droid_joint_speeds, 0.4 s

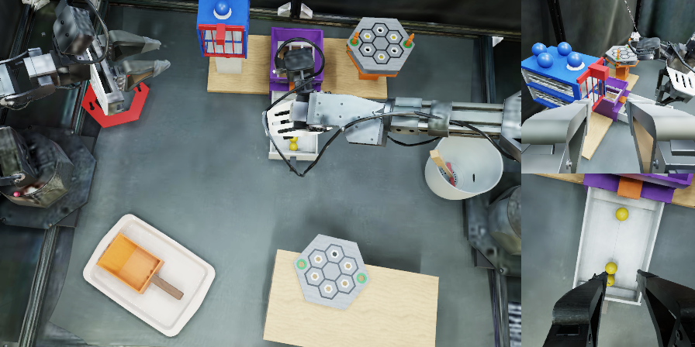R joints -9 19 3 -21 61 74, 135 -29 85, 32 7 -94, 28 -96 2, 26. L joints 30 -55 61 9 8 -9, 151 214 270, 49 -83 -27, -86 -51 0, 29. Camera -225 24 916, 29 2 -96, 10 -99 1

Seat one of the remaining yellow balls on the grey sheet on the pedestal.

[0.00, 0.03, 0.05, 0.00, -0.09, 0.02, 0.59, 0.00, 0.00, 0.00, 0.00, 0.00, 0.00, 0.54]
